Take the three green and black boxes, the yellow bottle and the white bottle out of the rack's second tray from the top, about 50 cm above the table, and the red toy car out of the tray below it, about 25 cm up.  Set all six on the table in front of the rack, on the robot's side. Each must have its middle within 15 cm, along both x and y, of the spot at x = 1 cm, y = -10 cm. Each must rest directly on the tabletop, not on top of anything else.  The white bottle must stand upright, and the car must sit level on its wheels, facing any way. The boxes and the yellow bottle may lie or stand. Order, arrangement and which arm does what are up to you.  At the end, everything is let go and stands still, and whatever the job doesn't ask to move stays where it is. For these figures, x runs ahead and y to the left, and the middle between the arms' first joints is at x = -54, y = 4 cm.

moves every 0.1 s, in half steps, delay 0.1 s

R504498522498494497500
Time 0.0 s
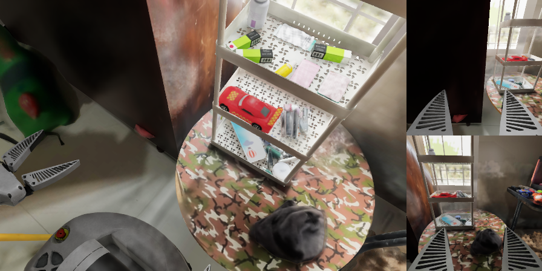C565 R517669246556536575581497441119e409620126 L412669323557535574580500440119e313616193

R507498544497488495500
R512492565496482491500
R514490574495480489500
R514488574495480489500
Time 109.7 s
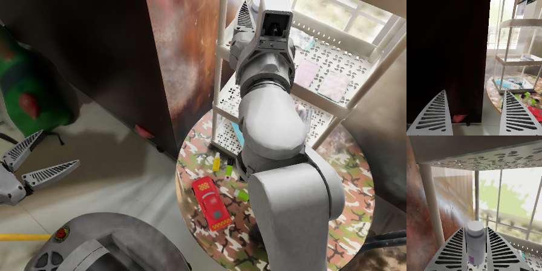C565 R525602365509526596600501490043e518625218 L412669323557535574580500440119e313616193

R490508458497502500500
R487504441498504501500
R486506446
R488522449497502500500
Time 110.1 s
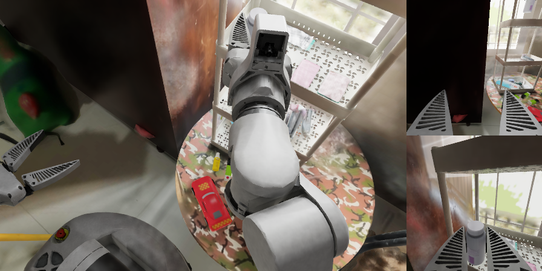C565 R523601356511527596599501489043e519628213 L412669323557535574580500440119e313616193

R490528441497504500500
R491548440497506500500
R495562445
R496548466e499522451
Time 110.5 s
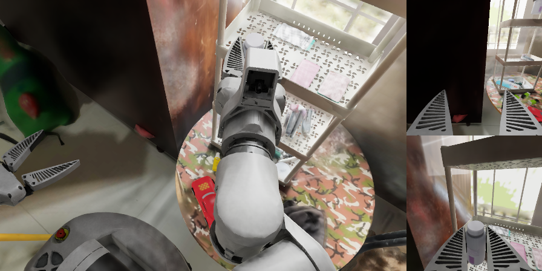C565 R522608344514527595599500485043e518634204 L412669323557535574580500440119e313616193

R500552473497502502500
R499560468498504501500
R500572463
R501556474
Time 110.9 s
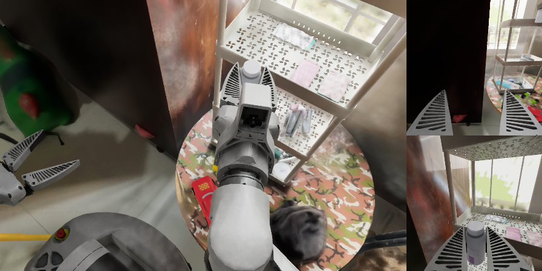C565 R522617338515528595599501484043e517639194 L412669323557535574580500440119e313616193

R504558478498504501500
R507562475
R505576472498504501500
R505560479
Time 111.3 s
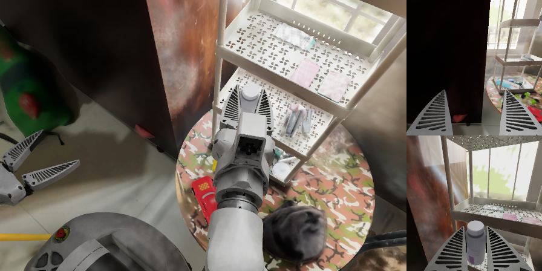C565 R524629334518528594598501481043e513643184 L412669323557535574580500440119e313616193

R503558480498502501500
R508562477500504500500
R506576474497504500500
R502558482
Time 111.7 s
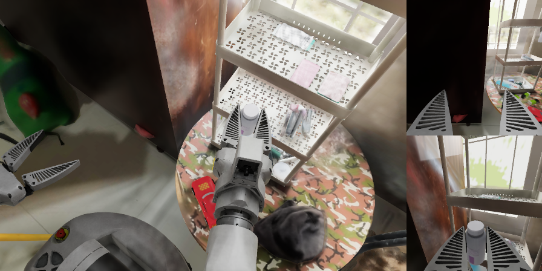C565 R525641329520529594598501479043e508647174 L412669323557535574580500440119e313616193

R502556482498502501500e470518465
R505566479500504500500e464520460
R503578476
R499560481498502501500
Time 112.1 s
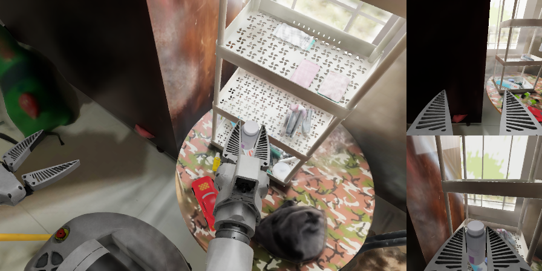C565 R526651326522529593597500477043e504649167 L412669323557535574580500440119e313616193

R502562482498504501500
R503568480
R503580476498504501500
R502558482
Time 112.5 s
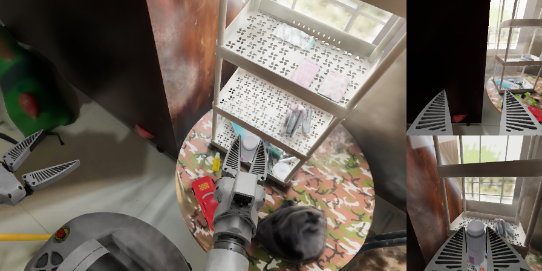C565 R528664322525529592597500474043e499651160 L412669323557535574580500440119e313616193

R500558483
R502566482498502501500
R501580477498504501500e462516478
R498556484e468514486
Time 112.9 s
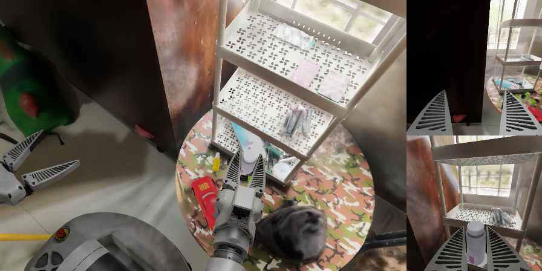C565 R529675319527530592596500472043e495652156 L412669323557535574580500440119e313616193

R496558484498502501500
R502566482498504501500
R499576478
R498554484
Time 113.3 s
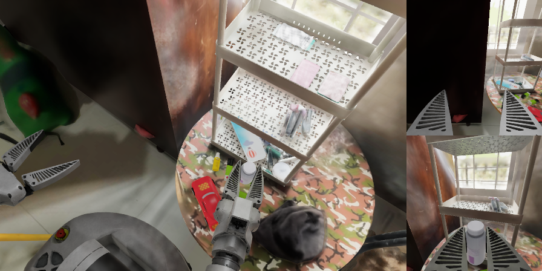C565 R530687315529531591595500470043e490654154 L412669323557535574580500440119e313616193

R498554484500502500500
R500566483499504498500
R498576480
R497552485500502500500
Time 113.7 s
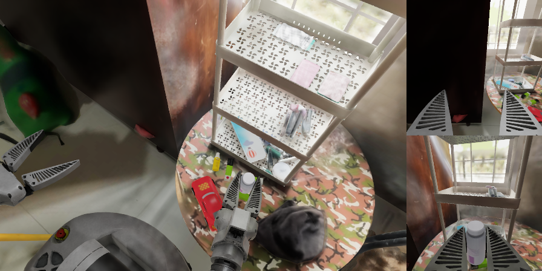C565 R531699312531531590595500468043e485656153 L412669323557535574580500440119e313616193

R497552485500504500500e467516502
R497566485e463518507
R493578483500502503500
R493554487
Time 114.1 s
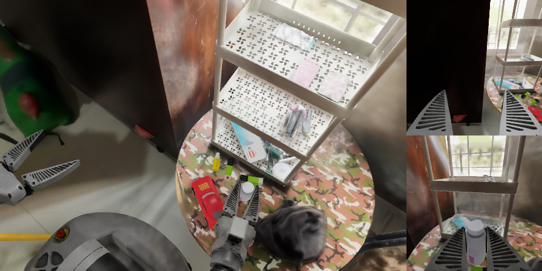C565 R532712308533532589594500465043e479659154 L412669323557535574580500440119e313616193

R492552489500502500500
R492562489
R492572489500502500500
R495546493
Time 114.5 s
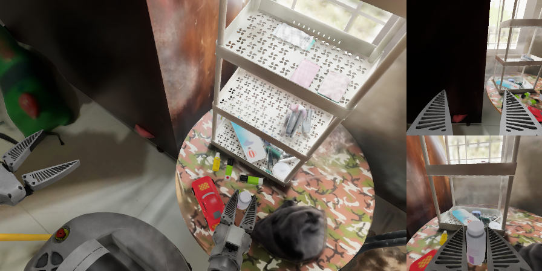C565 R532724305535532588593500463043e476661156 L412669323557535574580500440119e313616193

R490542497
R490544500
R490542500
R491532501
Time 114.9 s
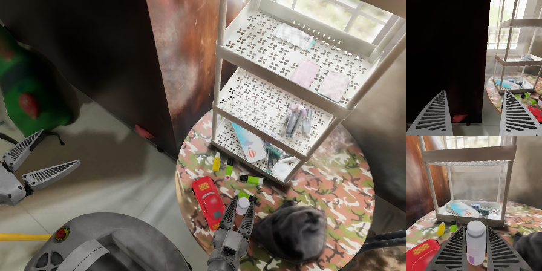C565 R532733304536532588593500462043e473663160 L412669323557535574580500440119e313616193

R490522503
R491516504
R491514504
R489514505
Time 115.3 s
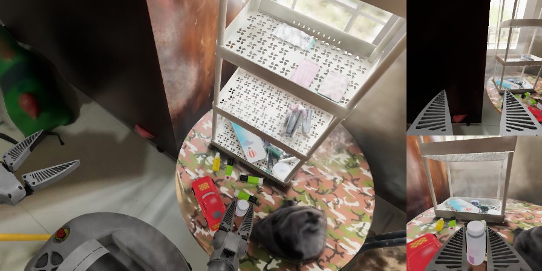C565 R532737304536532588593500462043e472664163 L412669323557535574580500440119e313616193

R489512505
R489510505
R489508505
R489508505
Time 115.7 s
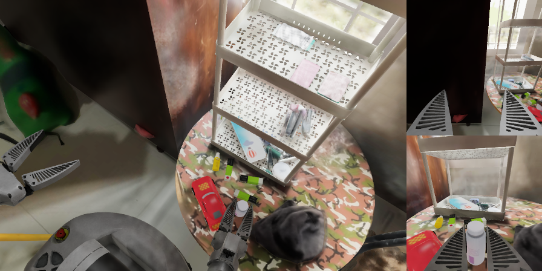C565 R532740304536532588592500462043e471665165 L412669323557535574580500440119e313616193

R489508505
R488506504
R488502504500498500521
R488502504500498500521
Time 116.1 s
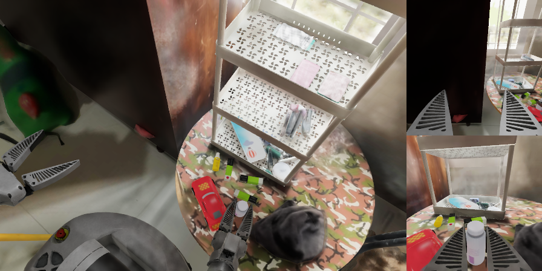C565 R532741304536532588592500462055e470665166 L412669323557535574580500440119e313616193

R490502503500498500513
R490502503
R490502503
R491500501
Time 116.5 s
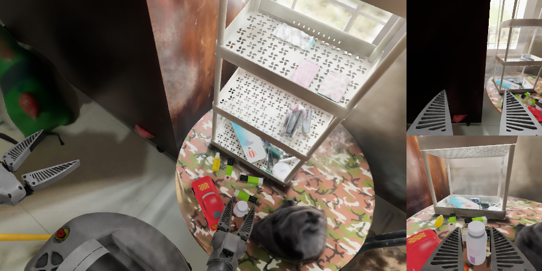C565 R531741304536532588593501462062e470665166 L412669323557535574580500440119e313616193

R496500501
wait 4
R492490486
R487482472
R490478455
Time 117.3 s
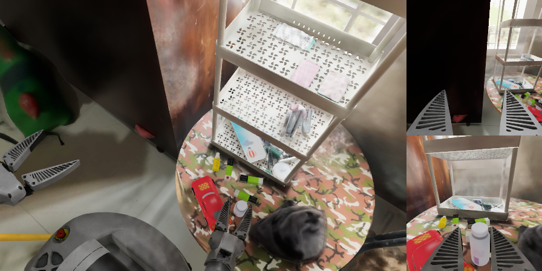C565 R529738303535531589593501464062e470664162 L412669323557535574580500440119e313616193

R490472448
R490462445
R490456445
R491442450
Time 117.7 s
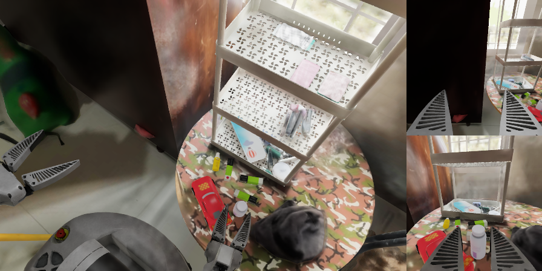C565 R526729294535530589593500463062e471659150 L412669323557535574580500440119e313616193

R492432451
R494444460
R492462469e501472457
R497484482e495486479
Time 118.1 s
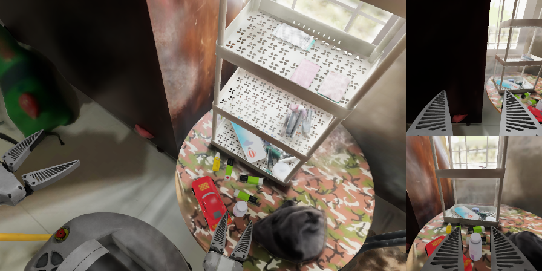C565 R525715287535531588593500463062e473652139 L412669323557535574580500440119e313616193

R497502490
R501506494
R503502498
R503502498
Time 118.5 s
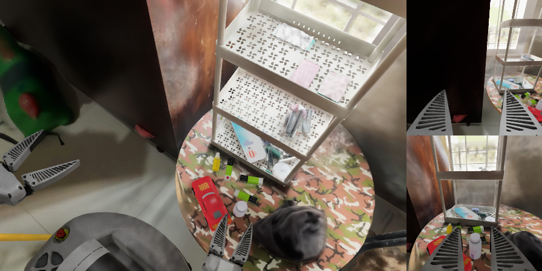C565 R525716287535531588593500463062e473651137 L412669323557535574580500440119e313616193

R503502498
R503502498
hold
hold
hold
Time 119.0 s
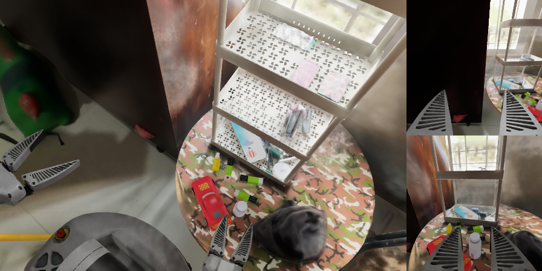C565 R525716287535532588593500463062e473651137 L412669323557535574580500440119e313616193

hold
hold
hold
hold
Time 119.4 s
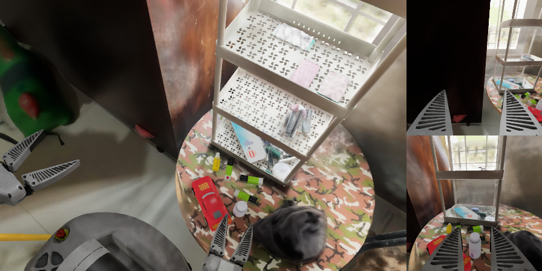C565 R525716286535532588593500463062e473651137 L412669323557535574580500440119e313616193

hold
hold
hold
hold
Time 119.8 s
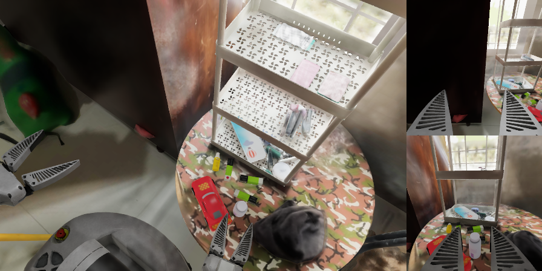C565 R525716286535532588593500463062e473651137 L412669323557535574580500440119e313616193

hold
hold
hold
hold
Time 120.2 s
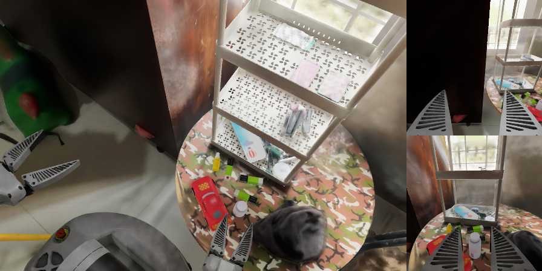C565 R525716286535532588593500463062e473651137 L412669323557535574580500440119e313616193

done
